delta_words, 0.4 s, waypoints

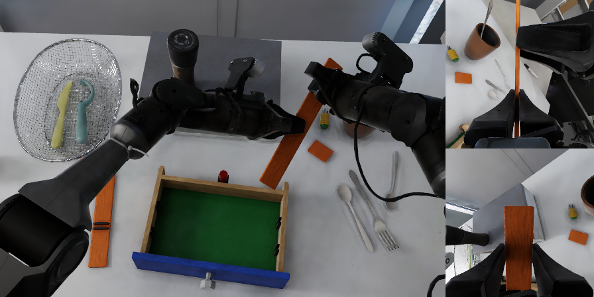R 183 610 447, -32 68 66, 78 58 -22, 33. L 136 639 400, 91 40 11, 38 -73 -57, 4. Camera 861, 2 87 48, 100 -3 0

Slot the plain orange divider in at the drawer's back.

R left 2 down 2 near 1 tipaway 0 open 21 L right 1 up 3 away 4 tipaway 0 close 4
